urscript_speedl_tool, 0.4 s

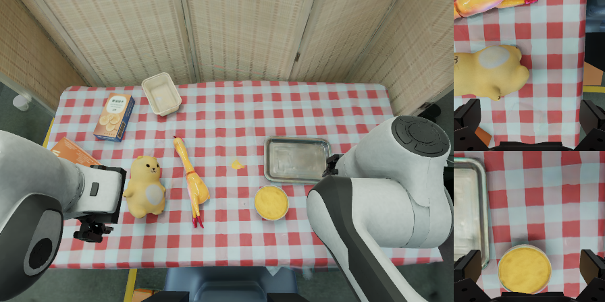R 247 616 137, 1 100 -1, -4 -1 -100, 85. L -265 545 91, 0 100 1, -2 1 -100, 85. Camera 864, -2 92 38, 100 2 0

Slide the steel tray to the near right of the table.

speedl(in_tool([0.003, -0.096, 0.094, 0.00, 0.00, 0.00]), a=5) # right
rq_move(0) # right
speedl(in_tool([0.000, 0.000, 0.000, 0.00, 0.00, 0.00]), a=5) # left
rq_move(0) # left
